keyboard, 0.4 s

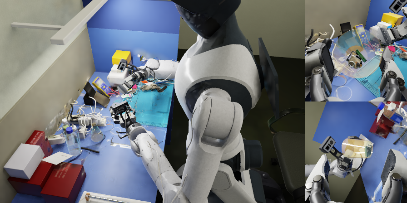R -157 737 963, -59 -9 -80, -42 88 21, 85. L -164 748 820, -53 -12 84, 84 -14 52, 69. Camera 959, 0 66 75, 100 0 0

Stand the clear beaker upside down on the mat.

R> d6 f21 s36 k19 q3 l25 x1 L> x41
